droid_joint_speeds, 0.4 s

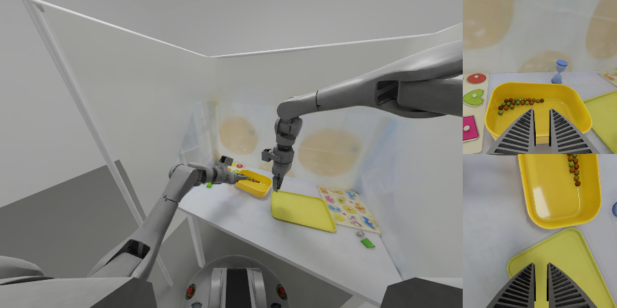R joints 47 -32 -128 -87 107 -70 3, 386 -210 127, 7 -7 -100, 72 -69 10, 18. L joints 53 13 16 -110 -16 64 -25, 487 -48 124, 58 -65 -49, -67 -72 17, 22. Base. Camera -126 24 592, 89 0 -46, 0 -100 0

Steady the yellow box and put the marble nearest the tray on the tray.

[0.00, 0.00, 0.00, 0.00, 0.00, 0.00, 0.00, 0.85, 0.00, 0.00, 0.00, 0.00, 0.00, 0.00, 0.00, 0.82, 0.050, -0.014, 0.054]
